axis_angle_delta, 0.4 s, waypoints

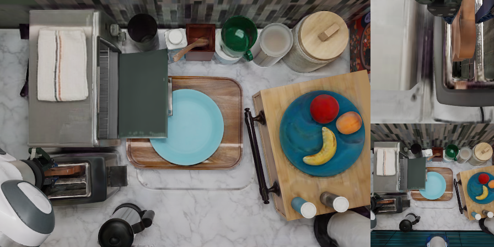R 412 390 257, 0 0 -100, -100 -5 0, 26. Camera 499 49 1082, 4 0 -100, -1 -100 0

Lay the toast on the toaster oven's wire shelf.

position: 0.0 0.0 1.5; gripper: 0.0
